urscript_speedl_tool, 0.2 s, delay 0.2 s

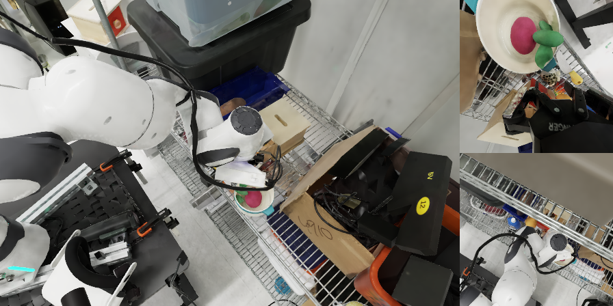R 31 799 436, -1 97 22, -99 -5 15, 67. Camera 855, 0 86 51, 100 0 0

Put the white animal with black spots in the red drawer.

speedl(in_tool([-0.001, 0.000, 0.002, 0.00, 0.00, 0.00]), a=5)
rq_move(60)
